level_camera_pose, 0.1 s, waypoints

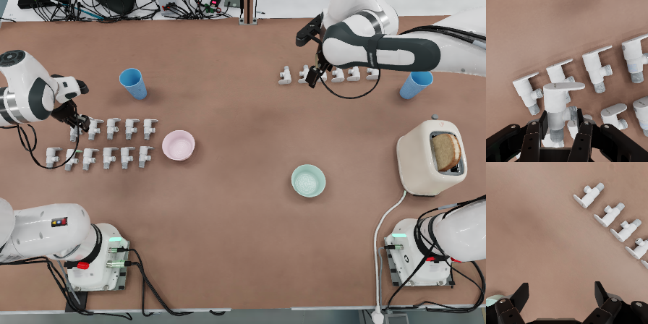R 250 804 598, 0 100 -1, 69 0 73, 88. L -591 932 485, -2 100 -3, 96 1 -28, 41. Camera 1025, -1 94 35, 100 1 0
R563701399500600499569500573088 L352733371498600497596501472041

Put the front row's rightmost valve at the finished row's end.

R563701399500600499569500573089 L336731376500600500599500486001
